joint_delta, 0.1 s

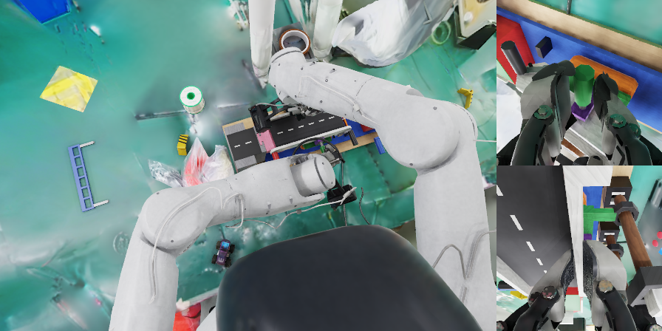R joints 22 -80 -56 -63 -4 -44 46, 512 -198 127, 2 -17 -98, 100 7 0, 7. L joints 7 -106 21 -66 98 -38 -17, 370 -245 101, 30 -45 -84, -7 87 -49, 16. Camera 193 25 1044, 21 -5 -98, -25 -97 0

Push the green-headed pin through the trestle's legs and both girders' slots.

R500500500500500500500493 L503510502492510526507497
